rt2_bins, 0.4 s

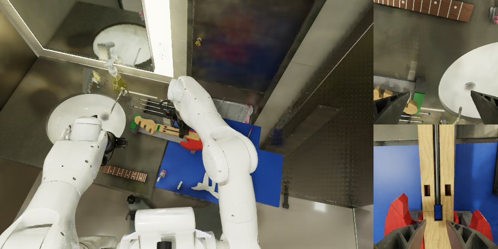R 485 -58 123, -4 -3 -100, 96 -29 -3, 18. L 396 235 212, 32 6 -94, 2 100 7, 66. Camera 40 -39 1083, 44 -2 -90, -2 -100 1

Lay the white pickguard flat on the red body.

0 125 119 152 134 125 127 179 108 98 122 124 147 133 48
